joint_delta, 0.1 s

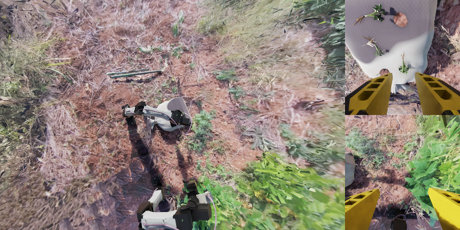R joints -13 78 100 -85 -7 -10, 274 -390 340, 45 2 -89, -2 -100 -3, 94. L joints -38 130 122 -89 -7 -32, 340 109 145, -1 15 -99, -11 -98 -15, 44. Camera 259 -66 1229, 9 19 -98, 91 -43 0

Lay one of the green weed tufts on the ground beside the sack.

R500500500500500500501 L503485419581496502501
